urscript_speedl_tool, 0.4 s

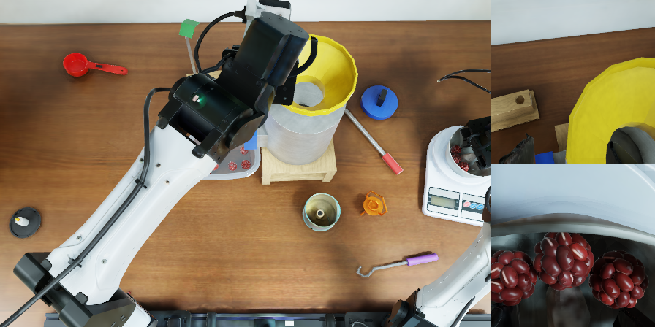R 483 840 325, -1 100 -2, 23 -2 -97, 40. L 27 532 365, 17 62 76, 98 -5 -17, 40. Camera 898, -1 94 35, 100 1 0

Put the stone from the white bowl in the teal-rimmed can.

speedl(in_tool([0.000, 0.000, 0.000, 0.00, 0.00, 0.00]), a=5) # right
rq_move(160) # right
speedl(in_tool([0.000, 0.000, 0.000, 0.00, 0.00, 0.00]), a=5) # left
rq_move(147) # left
